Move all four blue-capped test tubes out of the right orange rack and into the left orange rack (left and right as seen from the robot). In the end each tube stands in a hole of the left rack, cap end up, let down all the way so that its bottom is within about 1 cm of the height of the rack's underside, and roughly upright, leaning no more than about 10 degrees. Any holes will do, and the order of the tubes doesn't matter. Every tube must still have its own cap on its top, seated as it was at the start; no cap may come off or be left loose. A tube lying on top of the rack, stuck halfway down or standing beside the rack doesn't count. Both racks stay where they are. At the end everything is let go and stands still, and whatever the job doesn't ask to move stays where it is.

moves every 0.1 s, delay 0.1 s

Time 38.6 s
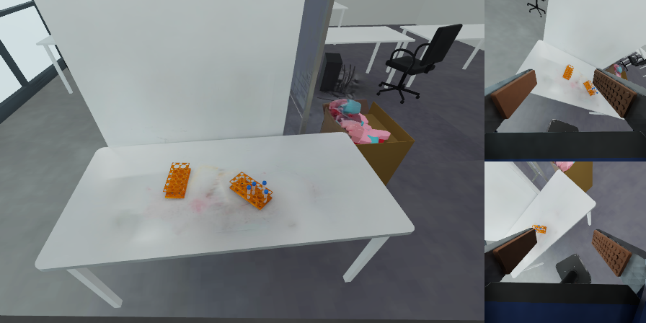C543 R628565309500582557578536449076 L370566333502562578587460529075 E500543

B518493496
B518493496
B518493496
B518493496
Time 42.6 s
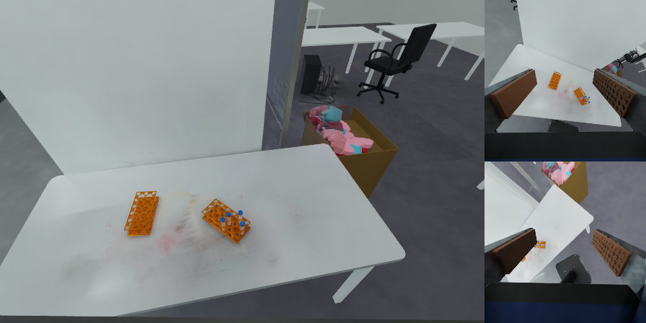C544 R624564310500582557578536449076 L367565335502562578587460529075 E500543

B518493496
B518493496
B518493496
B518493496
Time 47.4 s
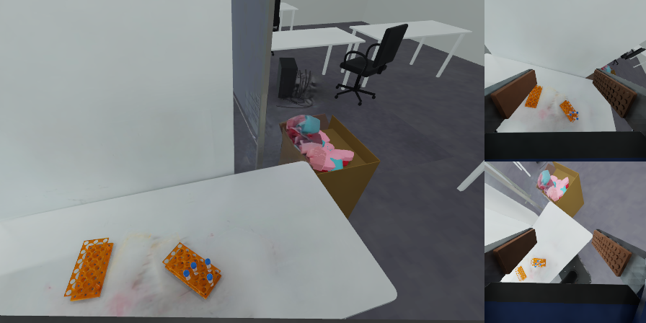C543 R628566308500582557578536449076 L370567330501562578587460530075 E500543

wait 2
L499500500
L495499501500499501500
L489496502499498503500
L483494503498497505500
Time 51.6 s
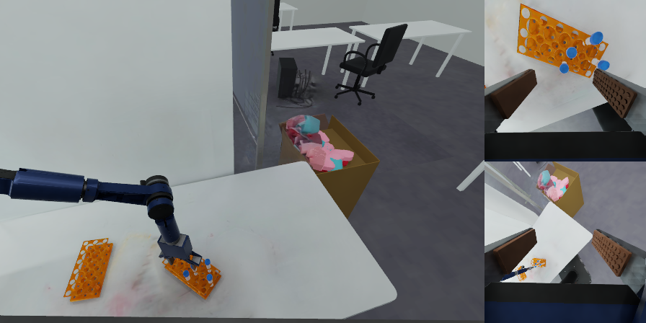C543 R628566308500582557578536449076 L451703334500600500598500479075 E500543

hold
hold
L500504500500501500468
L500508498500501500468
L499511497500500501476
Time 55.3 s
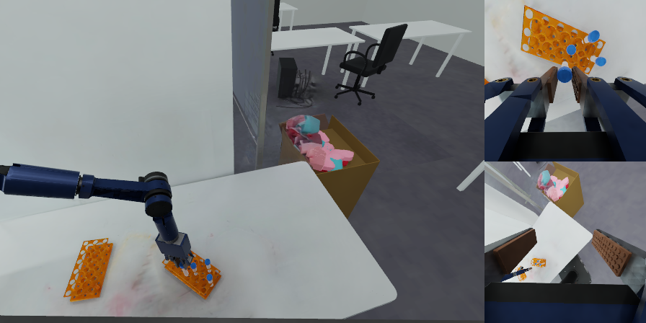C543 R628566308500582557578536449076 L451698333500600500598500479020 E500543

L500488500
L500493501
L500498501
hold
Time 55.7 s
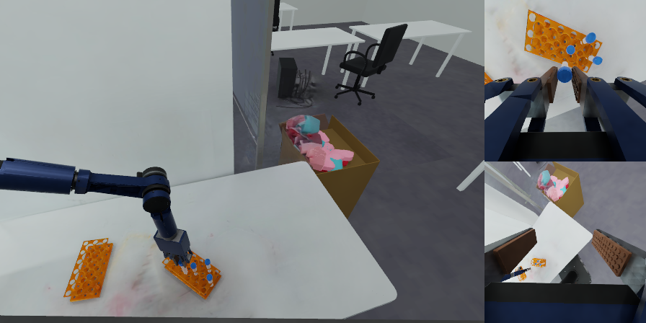C543 R628566308500582557578536449076 L451695333500600500598500479020 E500543

hold
L491503503499494500490
L467510510496477500490
L434517520493456501490
L403521529493440502490
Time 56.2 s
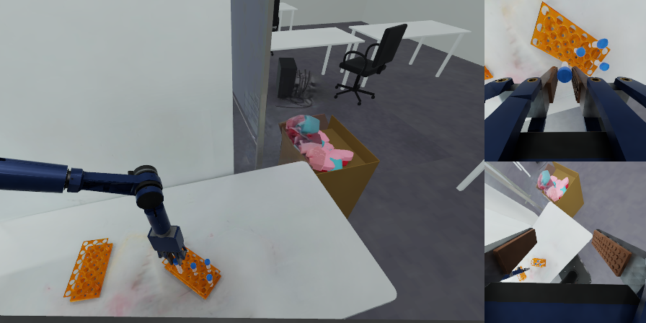C543 R628566308500582557578536449076 L442697335501600496600500503020 E500543

L378519534495429504490
L359512535497424505490
L350502534501427506490
L355492528505436507490
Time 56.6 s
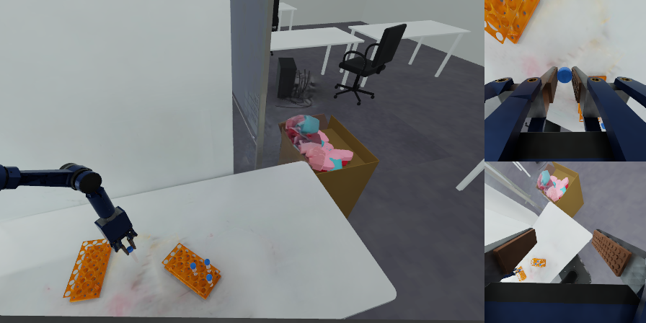C543 R628566308500582557578536449076 L392703349504600492546506589020 E500543

L380486519506450506490
L424488509504470504490
L469494503502489502490
L495499500
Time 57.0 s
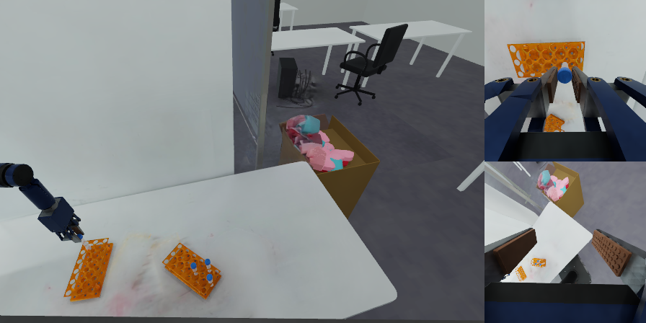C543 R627566308500582557578536449076 L350698357499600500485500599020 E500543

hold
hold
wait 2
L499505502
L499509504499500501490
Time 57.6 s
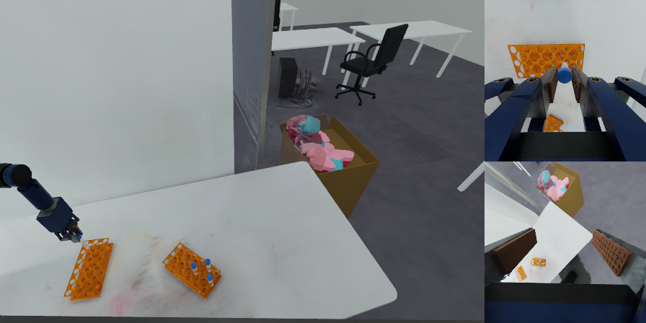C543 R628566308500582557578536449076 L350699357499600500484500599020 E500543

L501512503
L502514503499500500490
L501509502
L501509501
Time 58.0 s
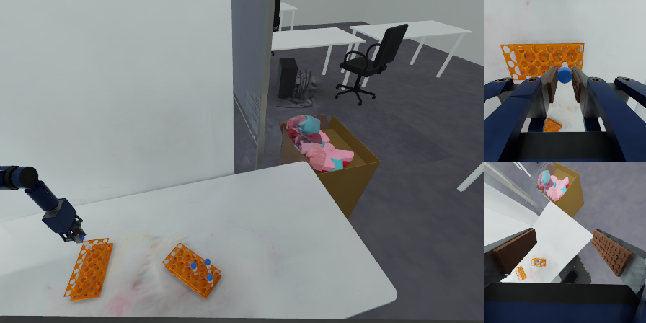C543 R628566308500582557578536449076 L350703359499600499484500599020 E500543

L500512502
L501509501
L501509500
L500512500
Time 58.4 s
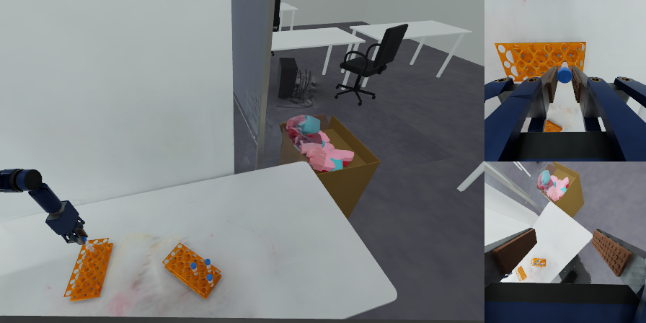C543 R628566308500582557578536449076 L350707359499600499484501599020 E500543

L501509499
L501509499
L500512500
L501509499
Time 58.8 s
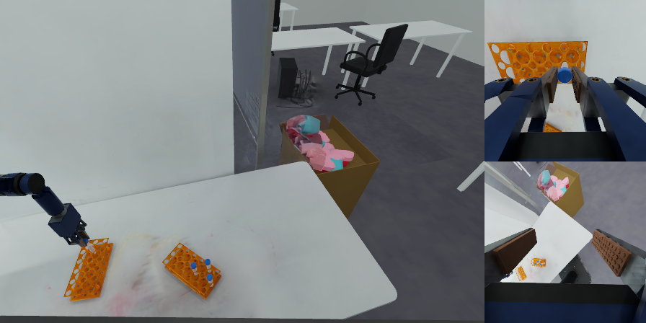C543 R628566308500582557578536449076 L350711359499600499484501599020 E500543

L501509499
L500512500
L500509500
L500508500
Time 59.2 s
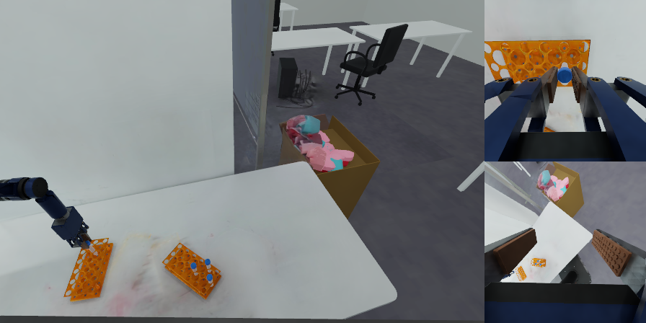C543 R628566308500582557578536449076 L350715359499600499484501599020 E500543

L500509500
L501508499
L501505499
L500502500500500501514
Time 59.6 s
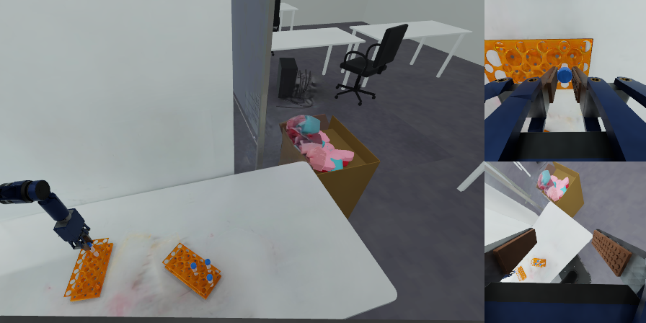C543 R628566308500582557578536449076 L350718359499600499484501599020 E500543

L500501500500500501513
L501501499500501500510
hold
hold
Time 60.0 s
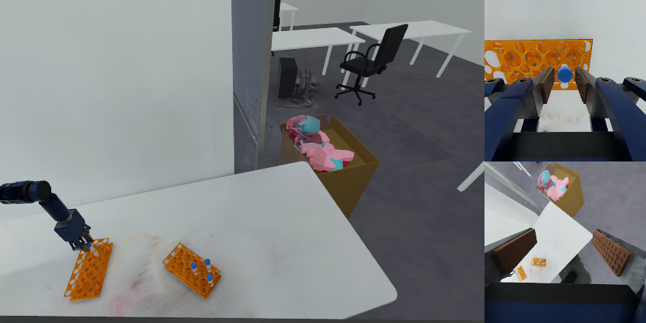C543 R628566308500582557578536449076 L350718359498600499484501599030 E500543

hold
hold
L499496501500500500512
L499491502500500500512
L499488502500500500508
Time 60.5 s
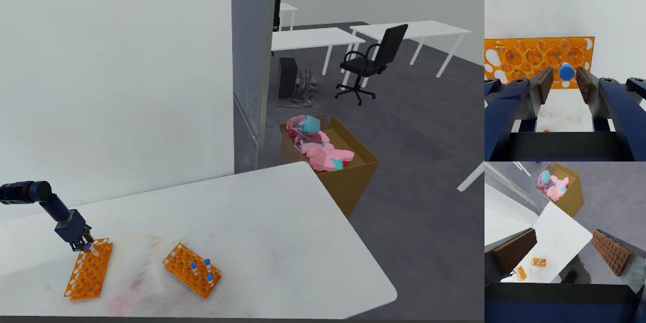C543 R628566308500582557578536449076 L350718359498600499485501599037 E500543

L500487501
L500486500
L499486500
L499486501
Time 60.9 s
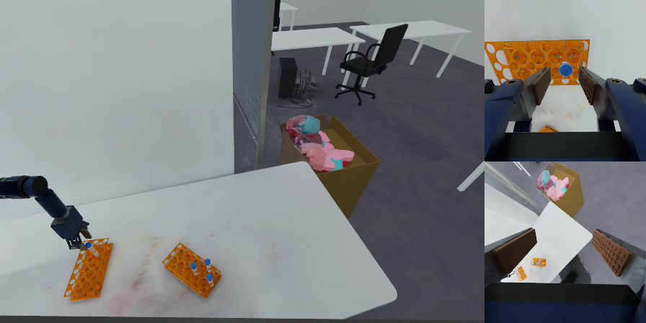C543 R628566308500582557578536449076 L350712359498600499485501599041 E500543

L500487501
L500493501
L500498501
hold
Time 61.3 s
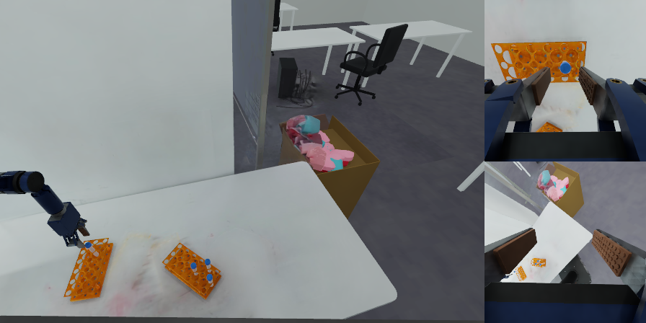C543 R628566308500582557578536449076 L350709359498600499485501599041 E500543

hold
L508502499
L532507497498502499500
L564512494496505497500
L592514490495507496500
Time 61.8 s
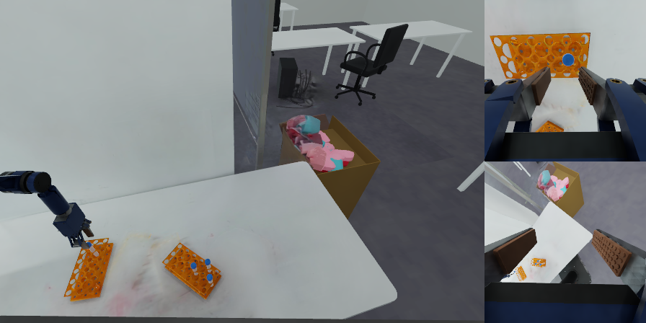C543 R628566308500582557578536449076 L362711358499600496487504599041 E500543

L609511486495510497500
L618506483497512498500
L621500481499513499500
L616494479501513500500
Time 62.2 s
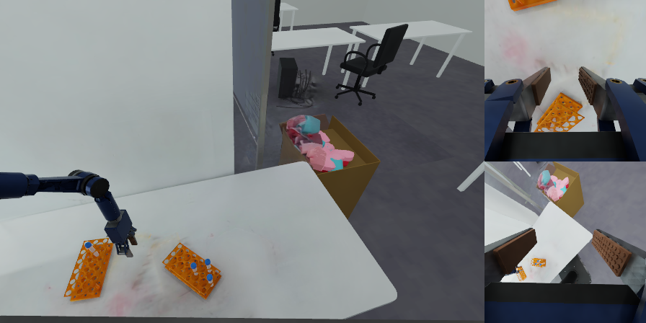C543 R628566308500582557578536449076 L403714351501600491499509600041 E500543

L608489478504513500500
L595486479505512499500
L578485482505510499500
L557487486505507500500
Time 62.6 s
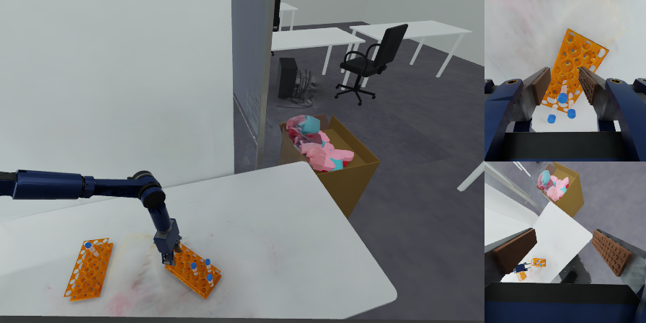C543 R628566308500582557578536449076 L444709342499600496516504599041 E500543

L535491491503505499500
L514496496
L502499500
hold
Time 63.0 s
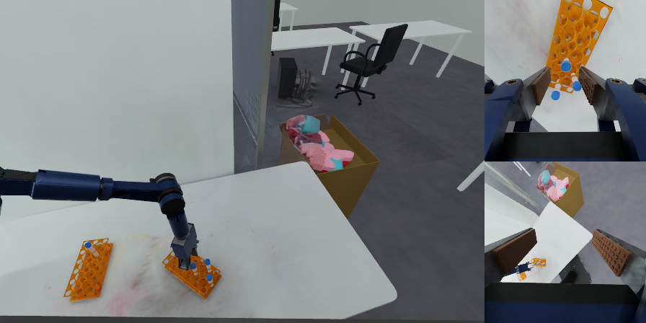C543 R628566308500582557578536449076 L457706338500600499521501598041 E500543

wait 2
L500505500
L500510500
L500512501
L499512500
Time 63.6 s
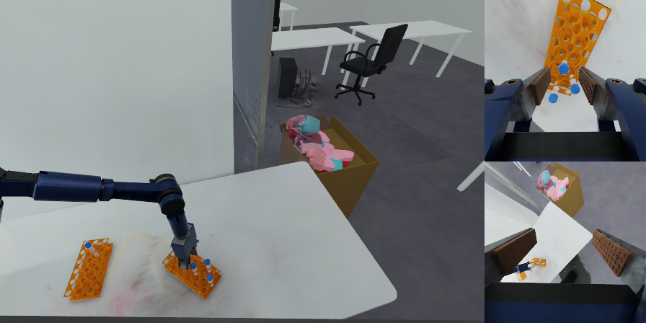C543 R628566308500582557578536449076 L457709340500600500521500598041 E500543

L499512500
L500513500
L501513499
L501512499
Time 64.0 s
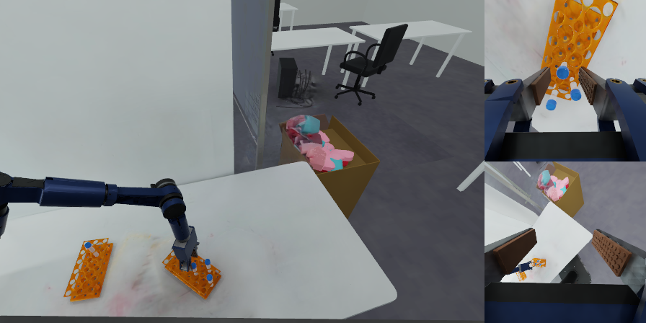C543 R628566308500582557578536449076 L456714340500600500521500598041 E500543

L500510500
L500509500
L500506499
L500504499
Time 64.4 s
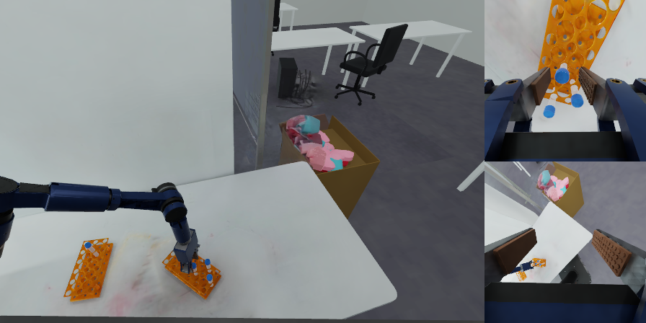C543 R628566308500582557578536449076 L457718340500600500521500598041 E500543

L499501501500500500470
L499499502501499501470
L500499502501499501480
L500500501500500500493
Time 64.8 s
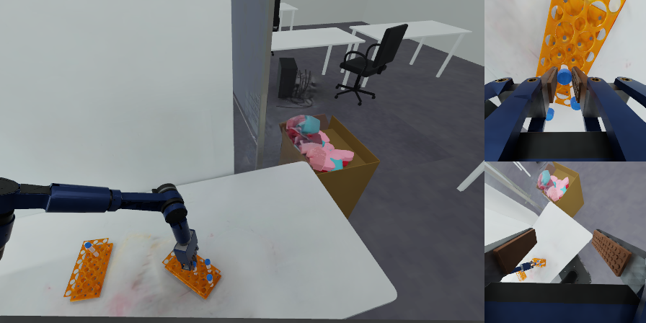C543 R628566308500582557578536449076 L456718340499600501520499598020 E500543

L500497500500500500493
L500493500500500500493
L500490500
L500488500
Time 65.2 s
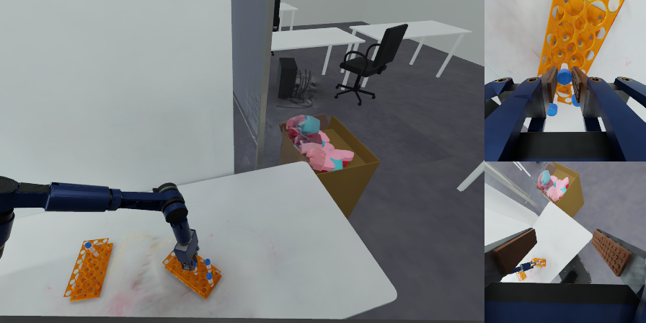C543 R628566308500582557578536449076 L457716340500600501521500598020 E500543

L500487500
L500486500
L500487501
L500487501
